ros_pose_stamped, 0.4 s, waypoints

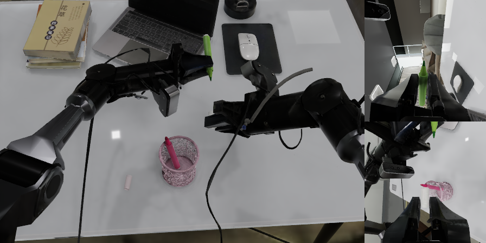R 333 -126 199, 30 68 -67, 7 -72 -69, 13. L 479 -122 197, 18 -98 -6, 9 7 -99, 13. Camera -5 -23 773, 52 -6 -85, -8 -100 1
right_pose: {position: {x: 0.3335, y: -0.1258, z: 0.1994}, orientation: {x: -0.913, y: 0.026, z: -0.156, w: 0.376}}
right_gripper: {position: 0.0131}
left_pose: {position: {x: 0.4791, y: -0.1217, z: 0.1965}, orientation: {x: -0.029, y: 0.726, z: -0.680, w: 0.097}}
left_gripper: {position: 0.0133}

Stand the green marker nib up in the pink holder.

right_pose: {position: {x: 0.3328, y: -0.1268, z: 0.1909}, orientation: {x: -0.915, y: 0.030, z: -0.145, w: 0.375}}
right_gripper: {position: 0.0000}
left_pose: {position: {x: 0.4822, y: -0.1195, z: 0.1993}, orientation: {x: -0.030, y: 0.727, z: -0.678, w: 0.106}}
left_gripper: {position: 0.0000}
